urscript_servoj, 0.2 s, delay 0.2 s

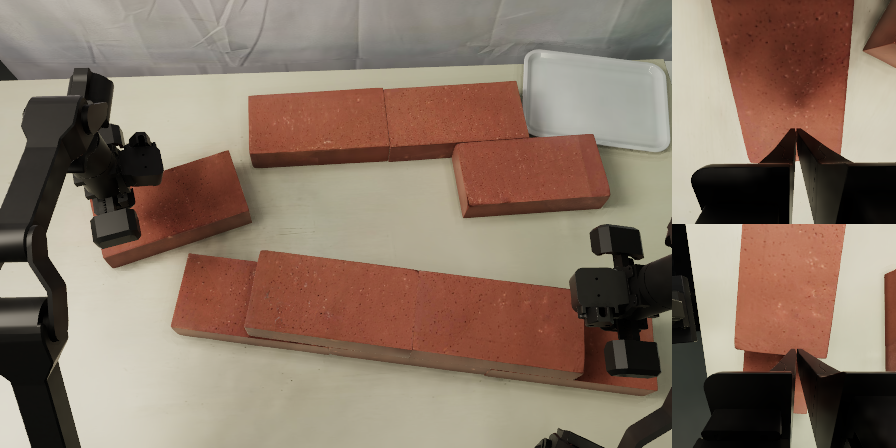R joints -30 80 64 -77 -14 -115, 206 -374 148, 8 24 -97, 99 -10 5, 2. L joints -3 129 114 -74 0 75, 441 279 89, 2 -1 -100, -98 -21 -2, 1. Camera -13 -17 975, 41 -3 -91, -7 -100 0
servoj([-0.5267, 1.3988, 1.1174, -1.3434, -0.2449, -2.0124]) # right
rq_move(250) # right
servoj([-0.0499, 2.2483, 1.9870, -1.2909, 0.0073, 1.3120]) # left
rq_move(252) # left

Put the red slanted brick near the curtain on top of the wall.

rq_move(248) # right
servoj([0.2297, 2.1934, 1.8267, -1.2005, 0.2549, 1.5271]) # left
rq_move(247) # left
